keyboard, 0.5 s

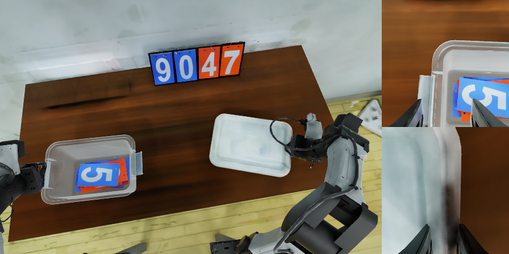R 336 767 229, -23 93 28, 94 29 -17, 23. L -419 628 135, -9 78 61, 99 -1 16, 42. Camera 853, 0 93 37, 100 0 0

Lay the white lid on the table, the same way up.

R> d3 f30 x23 L> a15 f28 w1 i4
